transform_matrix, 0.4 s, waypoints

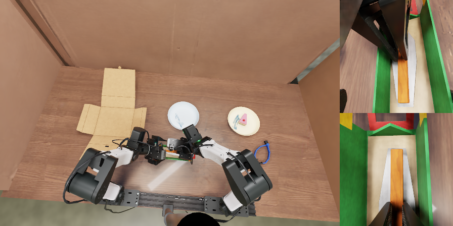R 238 -6 25, 2 52 -85, 100 -4 0, 11. L 235 59 50, 18 -79 -58, -93 4 -36, 91. Camera 17 28 932, 44 2 -90, 8 -100 2
right matrix: 0.033 0.999 0.022 0.238 0.854 -0.039 0.518 -0.006 0.519 0.002 -0.855 0.025; gripper: 0.011
left matrix: -0.309 -0.933 0.185 0.235 -0.606 0.043 -0.795 0.059 0.734 -0.357 -0.578 0.050; gripper: 0.091

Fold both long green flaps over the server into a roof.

right matrix: 0.041 0.999 0.019 0.237 0.859 -0.045 0.510 -0.008 0.510 -0.004 -0.860 0.022; gripper: 0.000
left matrix: -0.313 -0.927 0.208 0.260 -0.624 0.035 -0.780 0.064 0.716 -0.374 -0.589 0.050
